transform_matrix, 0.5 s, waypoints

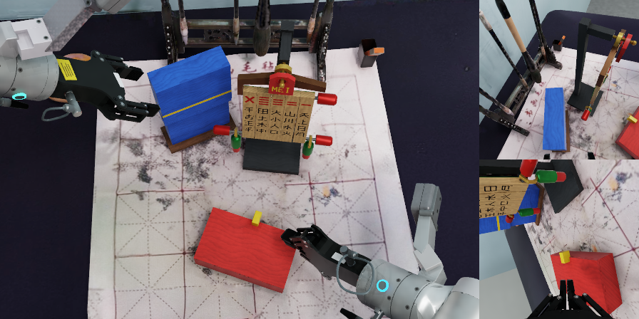R 370 -30 85, 56 60 -57, -38 -42 -82, 0. L 540 156 208, 27 -61 -74, -92 -39 -1, 52. Camera 164 52 808, 41 -3 -91, -6 -100 0
right matrix: 0.732 -0.385 0.562 0.370 -0.681 -0.417 0.602 -0.030 0.002 -0.823 -0.567 0.085; gripper: 0.000
left matrix: 0.280 -0.923 0.265 0.540 -0.690 -0.386 -0.613 0.156 0.668 -0.011 -0.745 0.208; gripper: 0.052

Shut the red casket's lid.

right matrix: 0.733 -0.384 0.561 0.370 -0.680 -0.417 0.603 -0.030 0.002 -0.824 -0.567 0.084
left matrix: 0.332 -0.887 0.322 0.467 -0.639 -0.463 -0.615 0.211 0.694 -0.002 -0.720 0.201
